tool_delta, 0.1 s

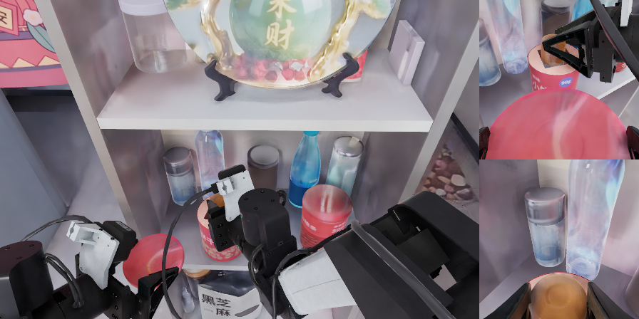R -50 483 417, -47 26 84, 87 0 49, 38. L -152 457 281, 57 35 74, 81 -6 -59, 90. Camera 625, -2 67 74, 100 3 0

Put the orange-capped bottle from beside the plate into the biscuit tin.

R486500499500498500490 L500500500500500500490
